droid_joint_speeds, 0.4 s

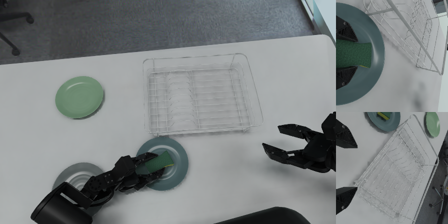R joints -25 -123 69 -147 -74 -5 -4, 312 -286 191, 58 41 -71, 57 -82 -1, 71. L joints 10 47 -27 -121 14 22 -31, 318 53 33, 30 -78 -54, -93 -37 1, 47. Camera 153 44 819, 41 -6 -91, -15 -99 0

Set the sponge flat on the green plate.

[0.00, 0.00, 0.00, 0.00, 0.00, 0.00, 0.00, 0.33, 0.41, 0.23, 0.55, -0.34, 0.36, 0.12, 0.23, 0.68]
